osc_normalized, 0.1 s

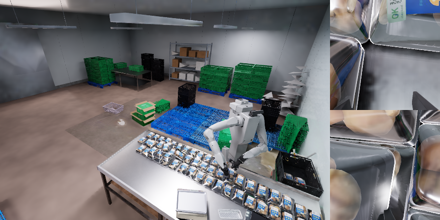R 473 -508 99, 11 38 -92, 73 -66 -18, 0. L 342 -354 83, -13 -44 -89, -74 64 -21, 53. Base. Camera 1565 -1602 1727, -86 23 -45, 25 97 0

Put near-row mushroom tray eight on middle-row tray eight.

[0.033, -0.013, -0.054, -0.002, -0.004, -0.004, 1.00, 0.032, -0.015, -0.053, 0.000, 0.000, 0.000, -0.21, 0.000, 0.000, 0.000]
